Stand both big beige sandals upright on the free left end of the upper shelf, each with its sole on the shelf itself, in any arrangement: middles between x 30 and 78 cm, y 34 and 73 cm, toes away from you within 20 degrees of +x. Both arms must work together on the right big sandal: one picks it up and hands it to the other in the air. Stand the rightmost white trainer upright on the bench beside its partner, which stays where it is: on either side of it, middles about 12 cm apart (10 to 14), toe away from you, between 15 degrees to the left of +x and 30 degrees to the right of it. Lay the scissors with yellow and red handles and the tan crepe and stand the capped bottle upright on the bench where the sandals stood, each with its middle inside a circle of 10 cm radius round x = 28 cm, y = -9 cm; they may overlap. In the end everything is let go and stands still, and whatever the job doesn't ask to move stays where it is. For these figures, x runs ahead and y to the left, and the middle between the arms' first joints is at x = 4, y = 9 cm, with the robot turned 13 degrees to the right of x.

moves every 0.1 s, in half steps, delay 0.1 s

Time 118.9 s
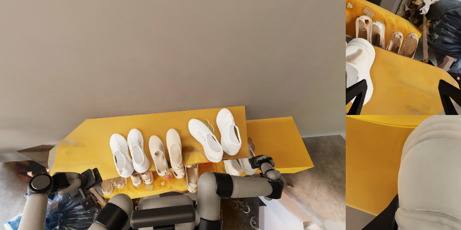C562 R633813324521592532406528482009e593699270 L405716273501600500416501445089e419641200

R506490519
R506488519
R504488518
R504488518
R504488518
R504488518
R505488516
R504488518504498498524
R504488518504498498524
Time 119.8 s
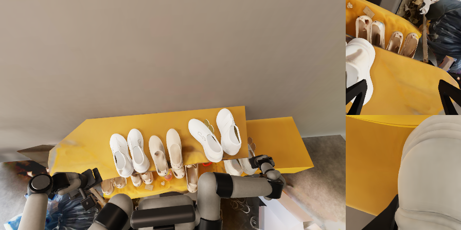C562 R634813324521592532406528481013e593699270 L405716273501600500416501445089e419641200

R505490516504500498519
R499494510
R499496506
R500498504
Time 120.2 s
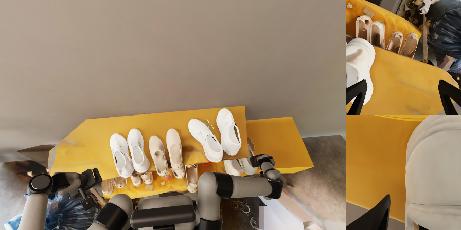C562 R634812326522591534406529482031e593699270 L405716273501600500416501445089e419641200

hold
R493478491
R488454483
R492434477
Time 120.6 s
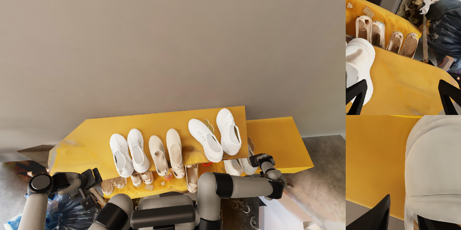C562 R633810326521591534406529482031e593696269 L405716273501600500416501445089e419641200

R500428476
R502442478
R502460482
R503480488
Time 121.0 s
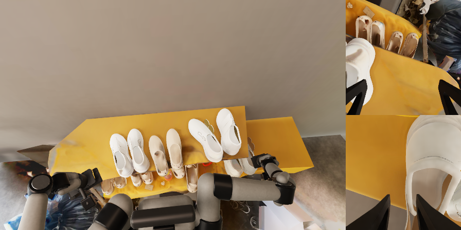C562 R631798322522591536406530482031e594684264 L405716273501600500416501445089e419641200

R501496492
R503500494
R501502494
R501502494
R501502494
R501502494
